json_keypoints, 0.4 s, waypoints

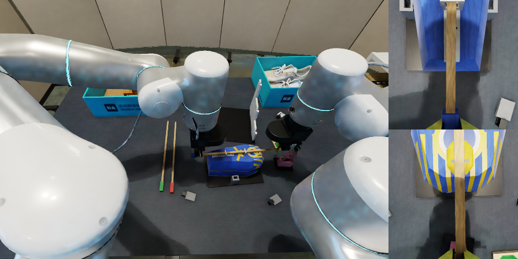R 500 -313 142, -1 1 -100, 100 6 -1, 7. L 481 18 145, -1 0 -100, -100 -7 1, 14. Camera 141 35 736, 61 -2 -79, -3 -100 0
{"right": {"points": [501.3, -314.3, 262.0, 486.6, -314.1, 142.1, 514.0, -312.3, 141.9]}, "left": {"points": [482.5, 17.2, 264.8, 464.7, 16.4, 144.9, 498.2, 18.6, 144.6]}}

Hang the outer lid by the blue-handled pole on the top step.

{"right": {"points": [519.7, -315.2, 325.2, 509.5, -316.1, 205.2, 529.4, -314.8, 205.2]}, "left": {"points": [505.1, 17.2, 328.2, 495.3, 15.7, 208.2, 515.3, 17.0, 208.2]}}
